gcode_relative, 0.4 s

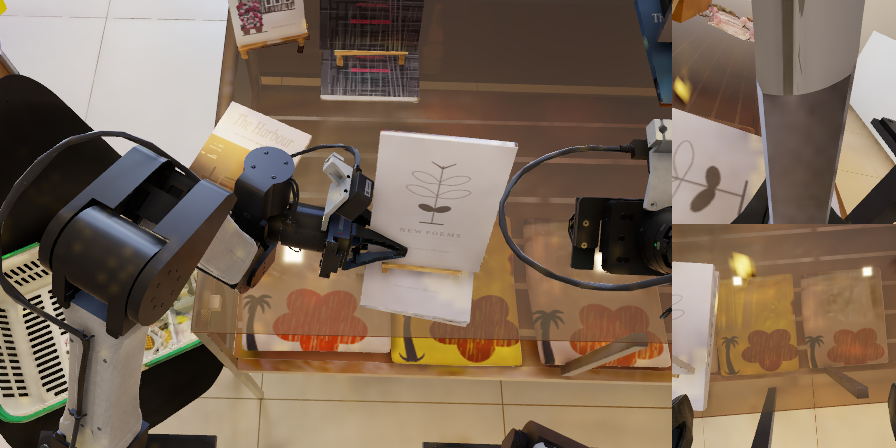R 243 -305 217, 47 -2 -88, -1 -100 2, 97. L 269 -87 76, -14 -98 -10, -92 9 38, 12. Camera 6 -12 792, 37 0 -93, 3 -100 1

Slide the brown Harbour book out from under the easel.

T1 G91 G1 X0.0 Y0.0 Z0.0 A0.0 B0.0 C0.0 S98.2
T2 G91 G1 X-0.3 Y0.1 Z0.8 A0.0 B0.0 C0.0 S9.3
